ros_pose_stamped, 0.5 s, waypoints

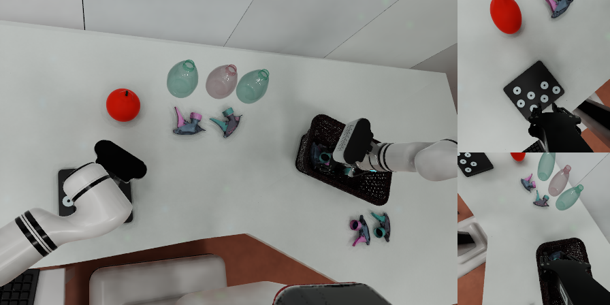R 331 -333 147, 24 3 -97, 84 -51 19, 40. L 230 218 53, 0 0 -100, -58 -82 0, 33. Camera 158 207 861, 24 -35 -91, -10 -94 34
right_pose: {position: {x: 0.3312, y: -0.3331, z: 0.1473}, orientation: {x: 0.861, y: 0.495, z: 0.110, w: 0.047}}
right_gripper: {position: 0.0404}
left_pose: {position: {x: 0.2302, y: 0.2176, z: 0.0529}, orientation: {x: 0.953, y: -0.302, z: 0.000, w: 0.000}}
left_gripper: {position: 0.0328}

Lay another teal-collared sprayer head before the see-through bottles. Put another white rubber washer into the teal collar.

right_pose: {position: {x: 0.2375, y: -0.4643, z: 0.1573}, orientation: {x: 0.796, y: 0.601, z: 0.069, w: 0.037}}
right_gripper: {position: 0.0411}
left_pose: {position: {x: 0.2295, y: 0.2172, z: 0.0526}, orientation: {x: 0.954, y: -0.301, z: -0.001, w: 0.000}}
left_gripper: {position: 0.0324}
